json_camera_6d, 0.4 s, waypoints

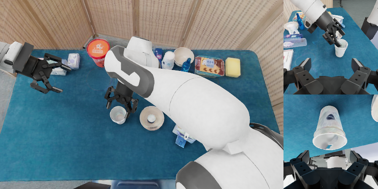R -107 77 743, -33 84 43, 88 44 -18, 85. L -299 -57 658, 80 36 49, -19 92 -35, 85. Camera 854, 1 -36 -93
{"right": {"position": [-0.107, 0.077, 0.743], "rotation": [0.346, -0.319, 0.882, 0.878, 0.442, -0.184], "gripper": 0.085}, "left": {"position": [-0.299, -0.057, 0.658], "rotation": [0.572, -0.187, -0.799, -0.194, 0.916, -0.352], "gripper": 0.085}}

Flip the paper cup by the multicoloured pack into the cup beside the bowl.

{"right": {"position": [-0.089, 0.020, 0.667], "rotation": [0.354, -0.313, 0.881, 0.875, 0.444, -0.194], "gripper": 0.085}, "left": {"position": [-0.299, -0.056, 0.658], "rotation": [0.572, -0.186, -0.799, -0.193, 0.916, -0.352], "gripper": 0.085}}
